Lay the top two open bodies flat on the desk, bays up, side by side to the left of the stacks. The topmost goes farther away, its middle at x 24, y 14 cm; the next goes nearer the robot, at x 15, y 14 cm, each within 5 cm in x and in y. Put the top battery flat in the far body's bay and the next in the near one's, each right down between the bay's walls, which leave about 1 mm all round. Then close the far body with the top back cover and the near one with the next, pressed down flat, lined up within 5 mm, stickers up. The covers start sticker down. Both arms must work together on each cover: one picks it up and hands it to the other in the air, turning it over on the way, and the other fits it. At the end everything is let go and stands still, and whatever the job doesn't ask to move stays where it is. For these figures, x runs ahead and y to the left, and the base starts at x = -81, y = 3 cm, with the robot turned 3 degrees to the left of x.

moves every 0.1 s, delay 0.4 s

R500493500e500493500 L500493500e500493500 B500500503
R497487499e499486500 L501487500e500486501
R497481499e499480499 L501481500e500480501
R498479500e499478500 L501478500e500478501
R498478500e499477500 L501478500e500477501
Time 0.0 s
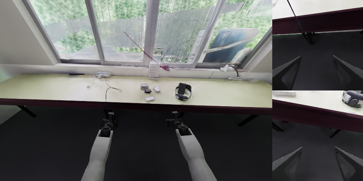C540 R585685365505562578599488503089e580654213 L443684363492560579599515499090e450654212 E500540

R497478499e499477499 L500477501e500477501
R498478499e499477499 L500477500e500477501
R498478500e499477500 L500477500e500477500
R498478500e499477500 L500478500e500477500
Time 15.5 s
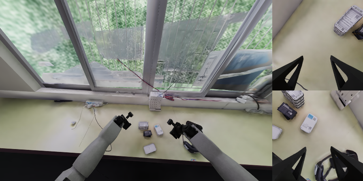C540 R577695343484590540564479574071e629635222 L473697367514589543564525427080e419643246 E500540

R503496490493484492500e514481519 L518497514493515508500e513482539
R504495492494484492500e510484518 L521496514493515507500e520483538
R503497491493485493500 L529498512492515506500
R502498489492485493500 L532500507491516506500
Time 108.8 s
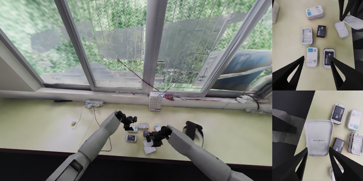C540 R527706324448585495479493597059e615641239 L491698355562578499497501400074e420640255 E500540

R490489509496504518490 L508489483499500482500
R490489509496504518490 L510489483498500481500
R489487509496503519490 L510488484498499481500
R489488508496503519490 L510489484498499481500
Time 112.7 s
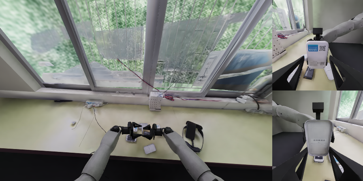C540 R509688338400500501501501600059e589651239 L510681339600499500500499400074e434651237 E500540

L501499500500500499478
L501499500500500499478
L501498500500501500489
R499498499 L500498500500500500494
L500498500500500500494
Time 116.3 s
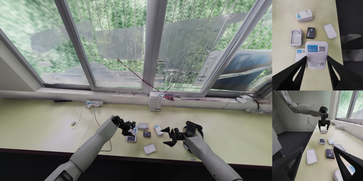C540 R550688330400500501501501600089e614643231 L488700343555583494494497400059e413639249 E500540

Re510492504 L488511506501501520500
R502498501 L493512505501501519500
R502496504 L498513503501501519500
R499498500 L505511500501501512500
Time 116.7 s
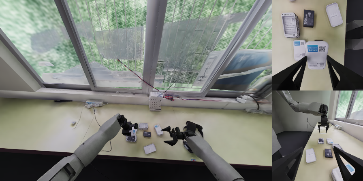C540 R550688330400500501501501600089e615643232 L484705344529595493491495401059e413637256 E500540

R498500498 L509509499500501504500
L505507500
Re507494503 L501508498
Re508493504 L502507498
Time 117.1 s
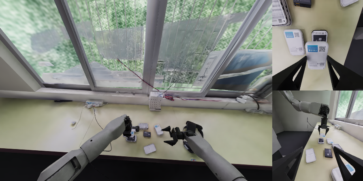C540 R551687331400500501501500600089e617642232 L481712344504600494491494401059e416635261 E500540

R503498501 L503507497
R502496503 L504504497
R499498500 L503504497
R498499498 L503506497
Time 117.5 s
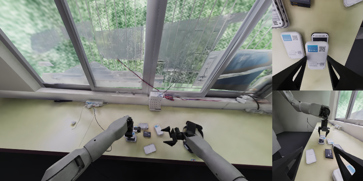C540 R550689329400500500500501600089e617641233 L482714344504600493492494401059e418636262 E500540

R499499499 L502507496
L502504496
L502501498
L501500499
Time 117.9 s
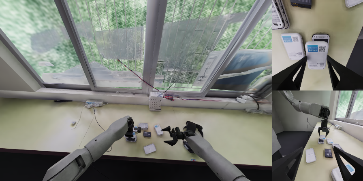C540 R551688330400500501501501600089e618640233 L483716344504600494492494400059e419636262 E500540

hold
hold
L504508496501500501500
L506516492
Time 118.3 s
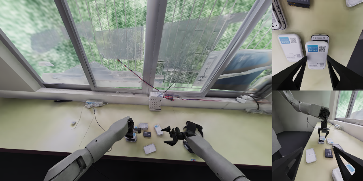C540 R551688330400500501501501600089e619640233 L483717343504600494492494401059e420637261 E500540

L506516490
L504512491
L501506496
L501504499
L502502497
L504501493
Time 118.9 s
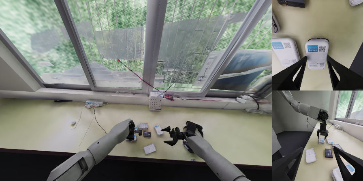C540 R551688330400500501501501600089e619640233 L485723340502600494491494401059e422638260 E500540

L505500491
L505500490
L502500493499500500514
L500501495499500500513
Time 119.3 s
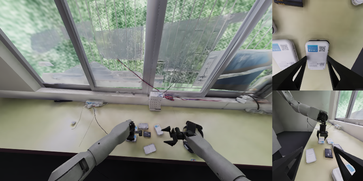C540 R551688330400500501501501600089e619640233 L486723341503600495491495400059e423639259 E500540

L499500497499500500509
hold
hold
hold
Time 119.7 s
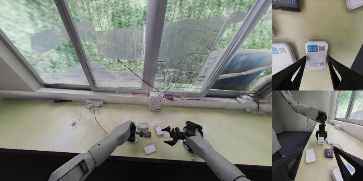C540 R551688330400500501501501600089e619640233 L487724338503600495491495401070e422639258 E500540

L495491503504500501500
L491484507507500503500
L491489505505500502475
L494498503502500501475
L498503501500500501487
L499506500
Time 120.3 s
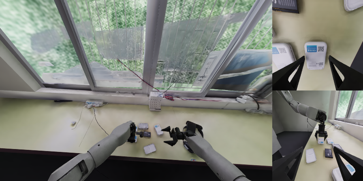C540 R551688330400500501501501600089e619640233 L487721339502600499491499400071e421639258 E500540

L500506500
L502505500
L502502500
hold
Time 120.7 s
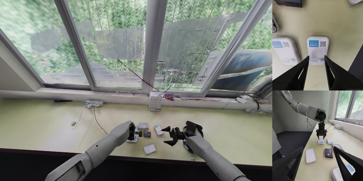C540 R551688330400500501501501600089e619640233 L484722340500600500492500400045e420639258 E500540

L501498499
L500495499
L496486503500500500529e496498498
L492477507500500500529e492495500
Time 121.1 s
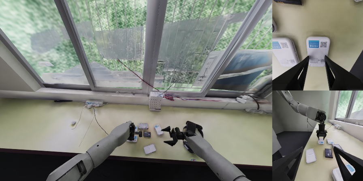C540 R551688330400500501501501600089e619640233 L485723340500600500492500400045e420639258 E500540

L493482507501499499517
L494492503
L497497501
L499497501
L499496501
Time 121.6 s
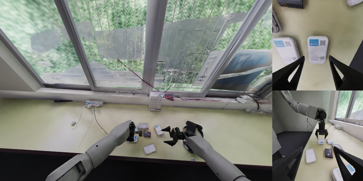C540 R551688330400500501501501600089e619640233 L484718340501600500492500400074e420639257 E500540

L499497501
L499497501
L498498501
L499498500
hold
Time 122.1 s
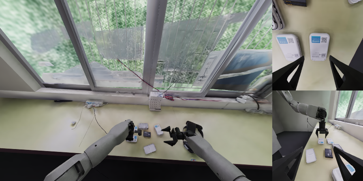C540 R551688330400500501501501600089e619640233 L484718341501600500492501400074e419639257 E500540

hold
hold
hold
L493476500500500500516
L485453500500501500516
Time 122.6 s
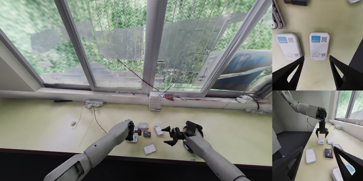C540 R551688330400500501501501600089e619640233 L483718341501600501492501400074e418638257 E500540

L478441502500500501510
L474439508
L484462507
L494486504
hold
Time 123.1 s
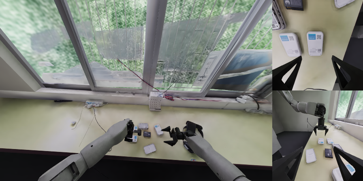C540 R551688330400500501501501600089e619640233 L480705338501600498491498400089e412635257 E500540

L503503495
L502501497
L502500499
L502499499
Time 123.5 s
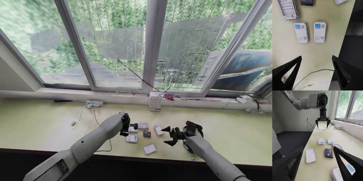C540 R551688330400500501501501600089e619640233 L475694342500600501491501400090e406630259 E500540

hold
hold
hold
hold
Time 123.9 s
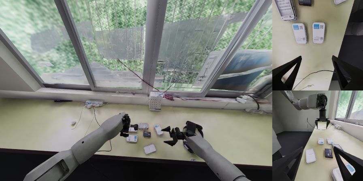C540 R551688330400500501501501600089e619640233 L475694342500600500491500400090e406631259 E500540

hold
hold
hold
hold
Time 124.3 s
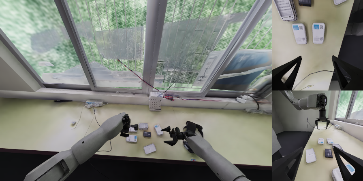C540 R551688330400500501501501600089e619640233 L475695342500600500491500400090e406631259 E500540

hold
hold
hold
hold
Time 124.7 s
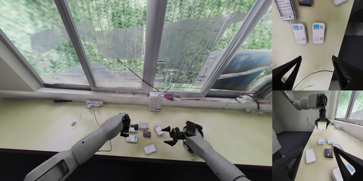C540 R551688330400500501501501600089e619640233 L475695342500600500491500400090e406631259 E500540

hold
hold
hold
hold
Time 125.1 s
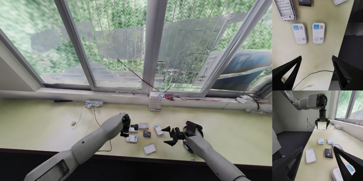C540 R551688330400500501501501600089e619640233 L475695342500600500491500400090e406631259 E500540

done
